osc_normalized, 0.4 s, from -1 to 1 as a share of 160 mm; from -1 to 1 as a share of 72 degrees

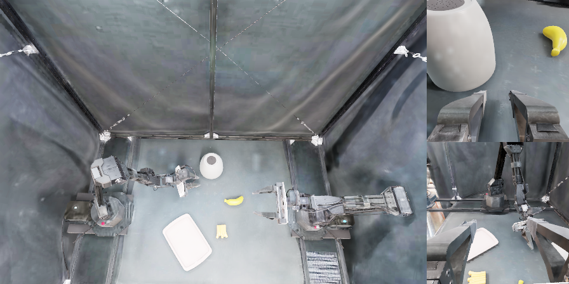R 0 -170 310, 0 100 1, 100 0 2, 63. L 166 65 29, 19 -84 -51, -97 -24 2, 30. Camera -217 0 1250, 45 -1 -89, 2 -100 2

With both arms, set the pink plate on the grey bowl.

[0.000, 0.000, 0.000, 0.000, 0.000, 0.000, -1.00, -0.006, 0.023, 0.029, 0.018, 0.004, -0.001, 0.05]
